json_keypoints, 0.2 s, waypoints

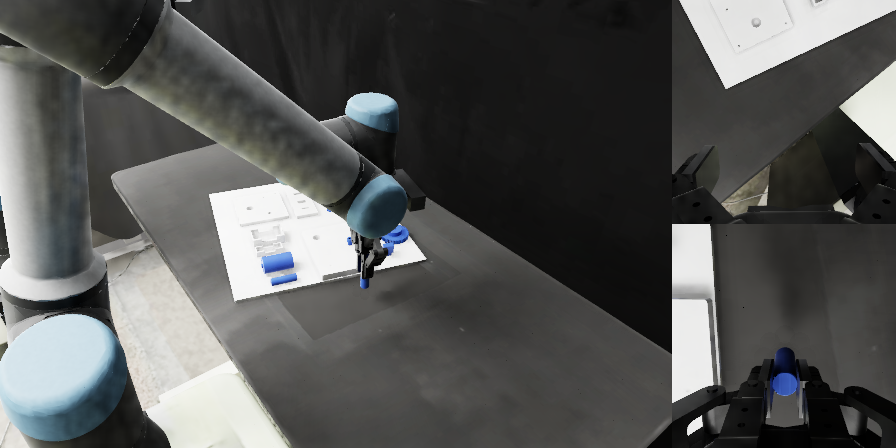R 476 -168 80, 0 1 -100, -31 -95 0, 14. L 331 247 315, -1 -1 -100, -67 -74 1, 85. Camera 19 -702 660, 49 66 -57, 81 -59 0
{"right": {"points": [476.4, -168.4, 199.5, 481.1, -151.4, 79.6, 470.5, -184.1, 79.5]}, "left": {"points": [331.9, 248.8, 434.9, 295.9, 208.4, 315.5, 366.2, 286.4, 314.2]}}

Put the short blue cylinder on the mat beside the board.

{"right": {"points": [435.8, -257.8, 180.1, 438.3, -247.5, 60.2, 431.9, -266.9, 60.1]}, "left": {"points": [331.8, 248.8, 434.8, 295.9, 208.5, 315.4, 366.2, 286.4, 314.1]}}
